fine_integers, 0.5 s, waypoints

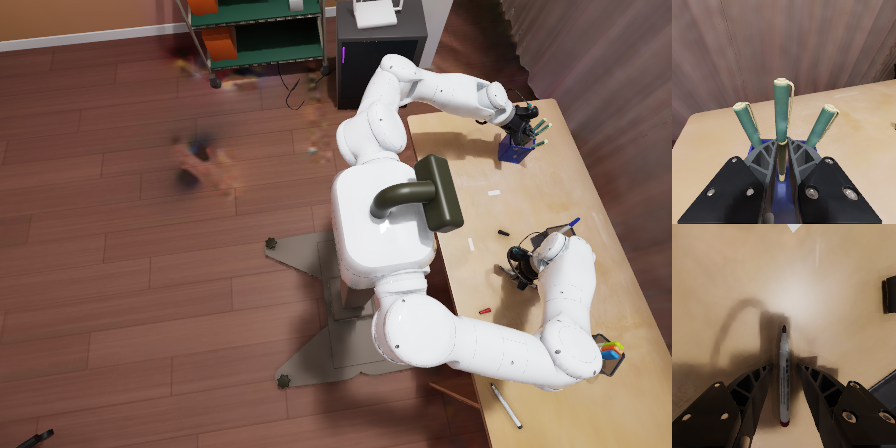R 470 -78 13, 0 0 -100, 64 77 0, 30. L 612 358 109, 81 -23 -53, -27 -96 0, 11. Camera -130 -199 1060, 4 33 -94, 99 -13 0
46969,-7840,1325,-10722,-29501,6,2997,61187,35838,10872,26117,-3594,14406,1088

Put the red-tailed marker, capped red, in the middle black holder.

46944,-7801,1268,-10644,-29517,-6,0,61088,35803,10000,26139,-3588,14398,2588
